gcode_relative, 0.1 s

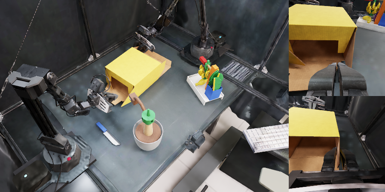R 246 -143 70, 4 93 -37, 99 0 12, 3. L 71 131 82, -4 -92 -38, -100 1 8, 0. Camera -510 512 918, 45 -44 -78, -71 -71 0

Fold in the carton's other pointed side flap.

T1 G91 G1 X0.0 Y0.0 Z0.0 A0.0 B0.0 C0.0 S0.0
T2 G91 G1 X-13.2 Y-3.1 Z-5.0 A0.0 B0.2 C0.1 S0.0
